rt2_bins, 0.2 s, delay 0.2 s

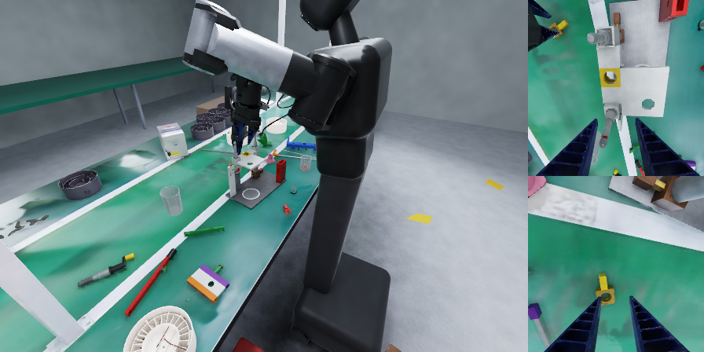R 460 -67 78, -7 13 -99, -24 96 14, 35. L 322 74 244, 13 -3 -99, -98 16 -13, 46. Camera -163 769 644, 41 -72 -56, -87 -50 0

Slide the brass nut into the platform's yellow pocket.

0 131 127 125 123 125 131 167 128 128 128 128 128 128 142
